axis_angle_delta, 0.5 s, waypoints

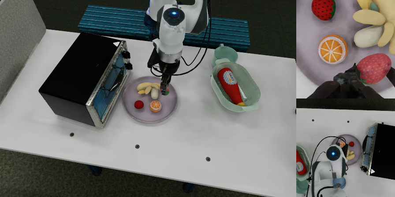R 503 76 80, 1 -3 -100, -99 14 -1, 41. Camera 1101 99 918, -54 -9 -84, -16 99 -1

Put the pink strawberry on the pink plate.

position: 0.5 0.7 -4.8; rotation: 0.97 0.20 0.17 1.7; gripper: 0.0
